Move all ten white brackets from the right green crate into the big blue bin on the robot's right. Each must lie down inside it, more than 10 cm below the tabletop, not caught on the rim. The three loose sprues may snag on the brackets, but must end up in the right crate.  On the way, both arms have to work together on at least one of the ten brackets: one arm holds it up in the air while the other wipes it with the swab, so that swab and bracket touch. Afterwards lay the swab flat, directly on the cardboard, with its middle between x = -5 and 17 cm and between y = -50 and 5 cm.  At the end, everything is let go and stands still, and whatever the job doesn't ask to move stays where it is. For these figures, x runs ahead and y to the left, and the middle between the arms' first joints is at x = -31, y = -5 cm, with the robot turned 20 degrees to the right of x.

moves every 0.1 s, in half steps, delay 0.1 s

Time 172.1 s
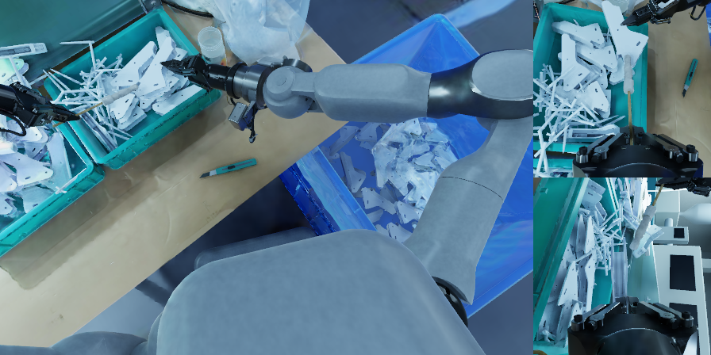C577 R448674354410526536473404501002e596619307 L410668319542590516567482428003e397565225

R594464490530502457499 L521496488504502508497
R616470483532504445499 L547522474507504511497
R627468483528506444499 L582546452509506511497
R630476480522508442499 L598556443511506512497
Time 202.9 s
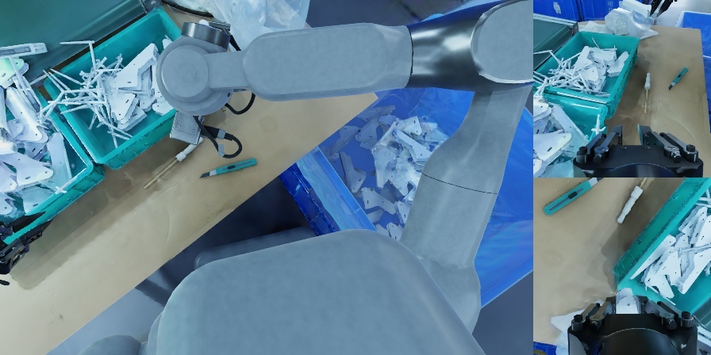C577 R478664335489589544406477524025e575589306 L401669271542564564583501444021e410572157

R632504468493534508490e614492446
R632520478492536510490e614500440
R633530489493536508490
R632546493490536509490
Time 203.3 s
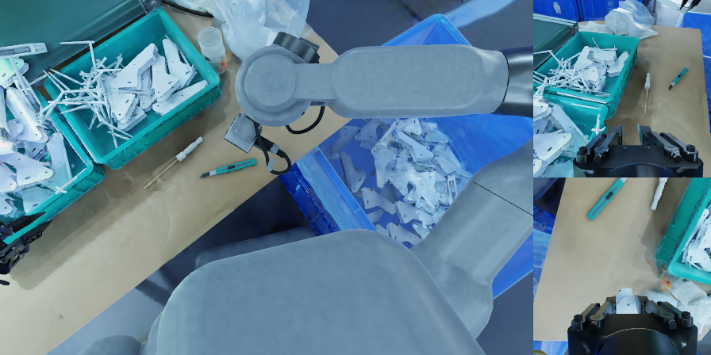C577 R506665330494591541417472549025e599590296 L401669271542564564583501444021e410572157

R628552498490536509490
R626558502489536509490e598554426
R625560505488538511490e590558419
R623562507488536511490
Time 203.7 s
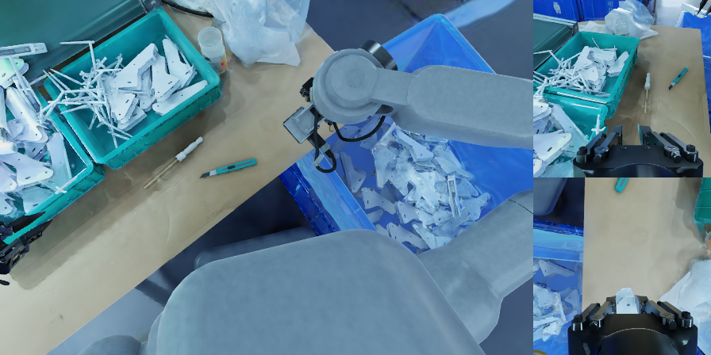C577 R533676330498593535435472571025e620602282 L401669271542564564583501444021e410572157

R621566504489532509490
R616576502489526509490
R612584501488522511490
R601598495489512509490
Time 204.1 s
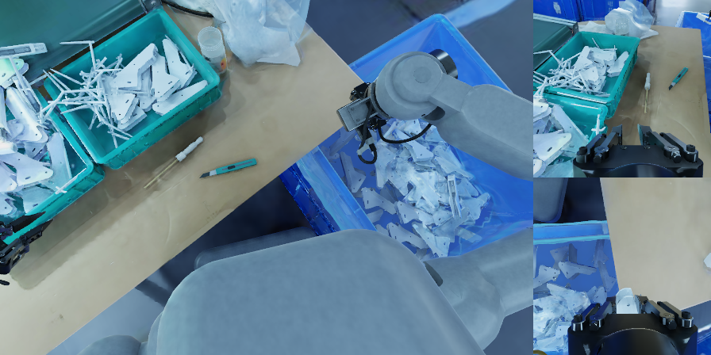C577 R555688331498596530452473583025e634616266 L401669271542564564583501444021e410572157

R592608492489504509490
R571622484487492506490
R559630482490480505490
R534636474490466503490
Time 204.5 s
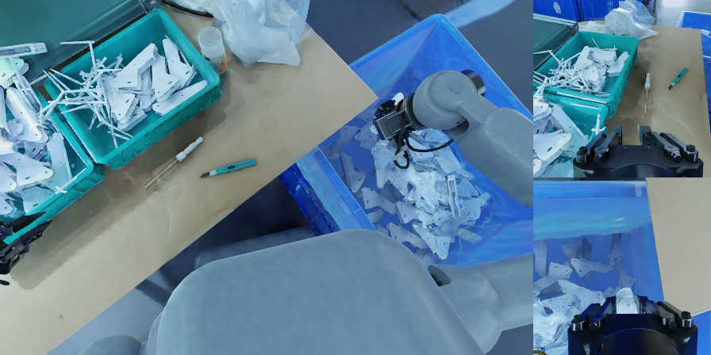C577 R574713330491597522451477584025e640629250 L401669271542564564583501444021e410572157

R519640469490458503490e496482518
R500640464493448502490
R492640463496444501490
R487638459494442500490
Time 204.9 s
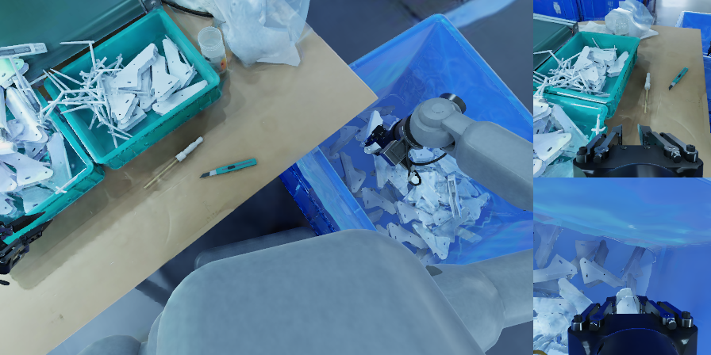C577 R574741326482597514425477562024e638627255 L401669271542564564583501444021e410572157

R489638460494440498490
R491628465496446499490e462536584
R494620468496454499490e464556566
R497606478497470501490
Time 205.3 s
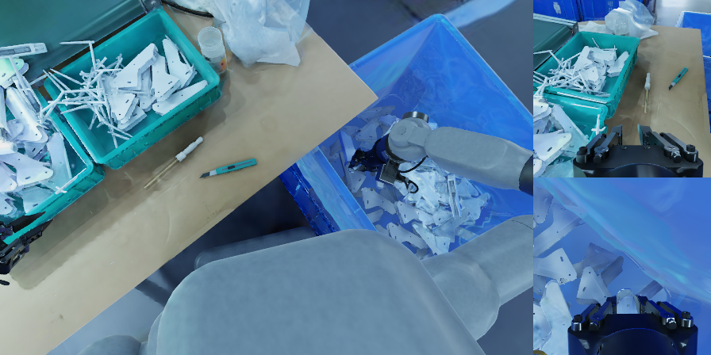C577 R570767319477597503406477525024e631629274 L401669271542564564583501444021e410572157

R501590485498480499490
R509574493499490497490
R508562496
R511542500
